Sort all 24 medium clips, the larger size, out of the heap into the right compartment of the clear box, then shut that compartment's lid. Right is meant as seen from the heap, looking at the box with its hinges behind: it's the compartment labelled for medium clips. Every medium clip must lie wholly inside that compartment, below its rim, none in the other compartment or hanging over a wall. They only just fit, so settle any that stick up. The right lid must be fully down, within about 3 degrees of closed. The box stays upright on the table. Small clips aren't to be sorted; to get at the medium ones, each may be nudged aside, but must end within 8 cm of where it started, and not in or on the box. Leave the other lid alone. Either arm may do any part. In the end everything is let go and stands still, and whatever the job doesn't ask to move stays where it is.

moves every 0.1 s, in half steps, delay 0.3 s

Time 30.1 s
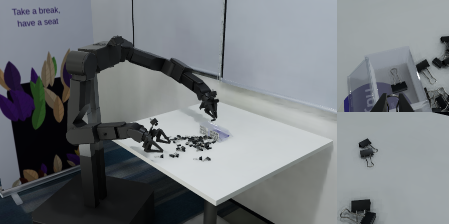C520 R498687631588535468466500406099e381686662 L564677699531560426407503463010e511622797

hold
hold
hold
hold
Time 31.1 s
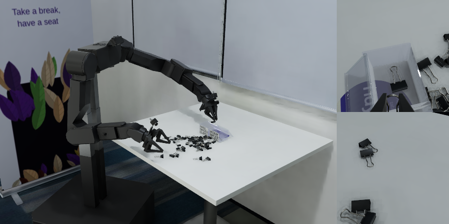C520 R498687631588535468466500406099e381686662 L566681697534563431409505459010e512623793

L514496497506500494491
L506498508
L508496508
L508494508
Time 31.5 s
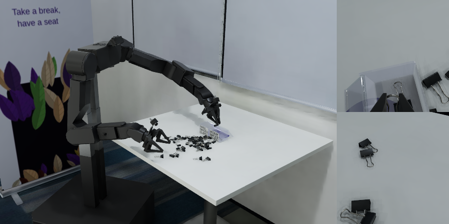C520 R498687631588535468466500406099e381686662 L567682690537567436409511459010e514623785

L508494508
L510502505
L508512504
L506522500
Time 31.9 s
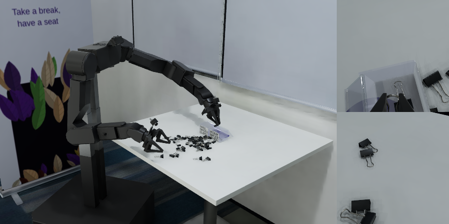C520 R498687631588535468466500406099e381686662 L568682690538567436409513460010e514623784

L500524494
L497526490
L493528486
L491528490
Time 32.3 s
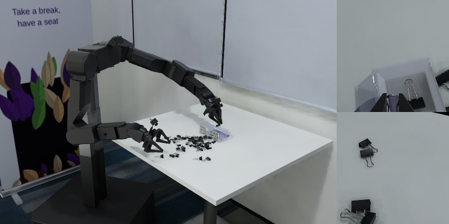C520 R498687631588535468466500406099e381686662 L571683692540567437410515458010e514623784

L490532495
L488528499502500504514
L484528499502500504507
L484526499
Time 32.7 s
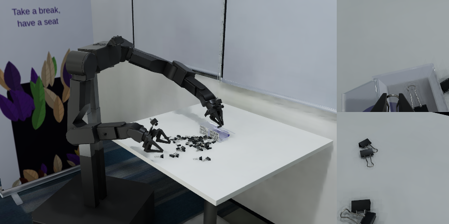C520 R498687631588535468466500406099e381686662 L572684690541565436411515458010e514624782

L486518497
L490504499
L490496503
L489484511
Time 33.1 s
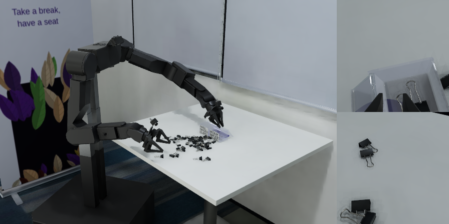C520 R498687631588535468466500406099e381686662 L572687691540566437410515458016e514624782

L485474515
L475464527506508498500
L463460528512514497500
L460458506518524493515
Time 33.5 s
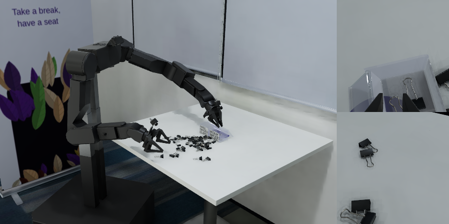C520 R498687631588535468466500406099e381686662 L570686693540568438410515459016e514623784

L461472488524530491515
L461486484524532493509
L459490480524532493500
L459490480524532495500
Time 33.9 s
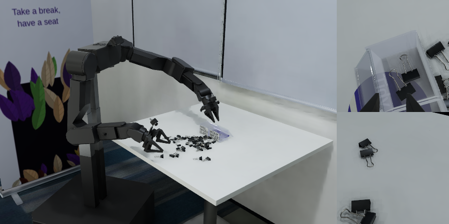C520 R498687631588535468466500406099e381686662 L565681698535574443407521470026e514619790

L457490478522534495500
L459492480522534495500
L457496482522534497500
L459498482520534497500
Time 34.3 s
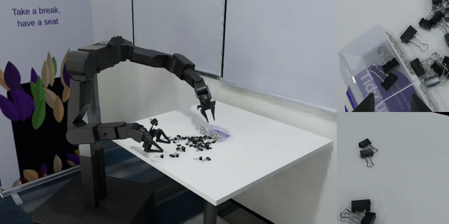C520 R498687631588535468466500406099e381686662 L557681697526584452404529499031e516612786

L459498482520534499500
L459502484520534499500
L463502484518534499500
L463504488518534501500
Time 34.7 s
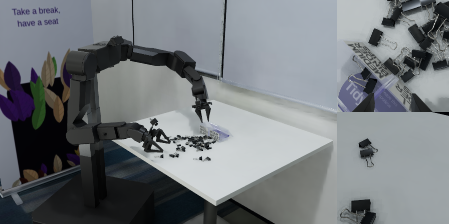C520 R498687631588535468466500406099e381686662 L547681695515591461408527527031e518607780

L465504488518534501500
L465502486516534501500
L465502486516534501500
L467502488514532503500
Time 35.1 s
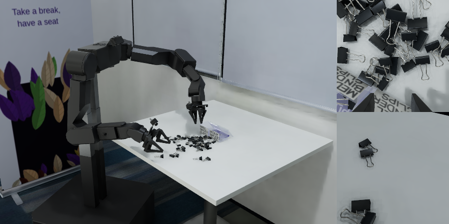C520 R498687631588535468466500406099e381686662 L539683693505596472418520553031e519603772

L473502487510526503500
L479502491508520502500
L490500495506512500500
L492498494504510502500
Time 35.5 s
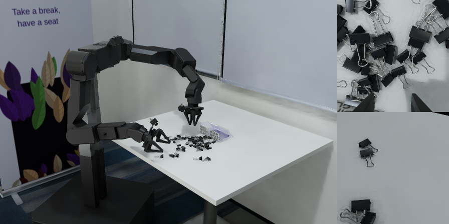C520 R498687631588535468466500406099e381686662 L532684692497598480430512571031e519601765

L490498495504512502500
L489498491504514502500
L485498491504514502500
L487498491504512502500
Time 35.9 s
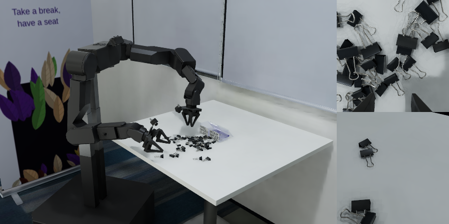C520 R498687631588535468466500406099e381686662 L529685691494599485438508578031e518600760

L490498495504512502500
L496498494
L500496494
L502496496
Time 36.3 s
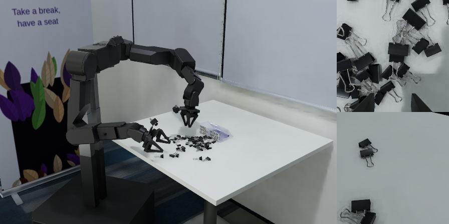C520 R498687631588535468466500406099e381686662 L526686691490599488445504583031e518600757

L502496496
L502496496
L500496496
L500496496
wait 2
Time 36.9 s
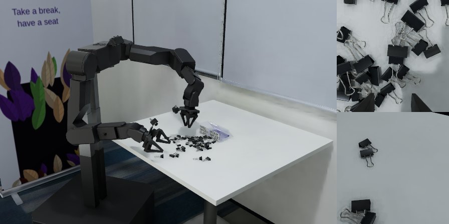C520 R498687631588535468466500406099e381686662 L525686690490599489446504584031e518600756

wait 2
L494506500500504500500
L490512499502506502500
L484516497502508504500
L486518495502508504500
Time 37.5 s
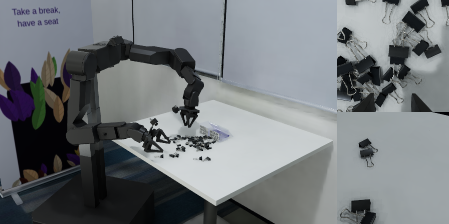C520 R498687631588535468466500406099e381686662 L526686690491599489447504585031e517600755

L484518499502506504500
L484522501502506504500
L482522501502506506500
L486516501
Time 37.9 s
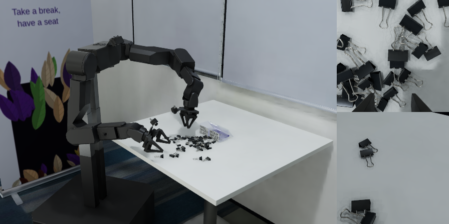C520 R498687631588535468466500406099e381686662 L525686689489599491452503588031e517600753

L492512502
L494510504
L494510504
L494510504
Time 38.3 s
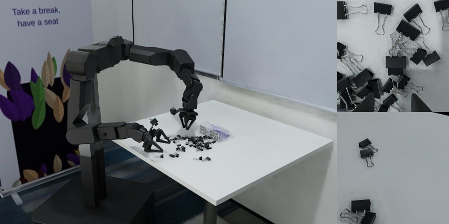C520 R498687631588535468466500406099e381686662 L523688689488599492455502589031e517601752

L494508504
L498504502
Le500494496
hold
hold
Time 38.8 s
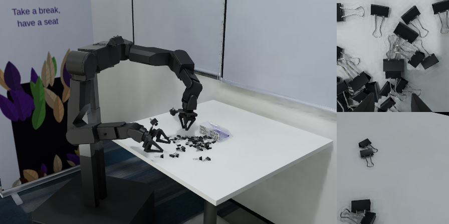C520 R498687631588535468466500406099e381686662 L522689689487599492455501589031e517602752

L500496496
L500496496
L500496496
L500496496
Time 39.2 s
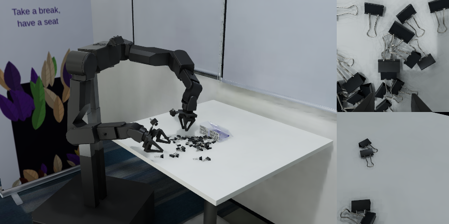C520 R498687631588535468466500406099e381686662 L522690690487599493455500589031e517602752

L500496498
L500496498
hold
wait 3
L484512507502498500474
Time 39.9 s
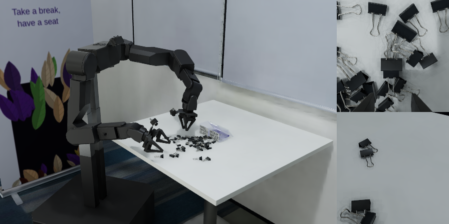C520 R498687631588535468466500406099e381686662 L523690690487599493454500589031e517601752

L469524512502496498474
L457534520500498500487
L451542529502496504506
L465548526504498506506
L479546513502502504505
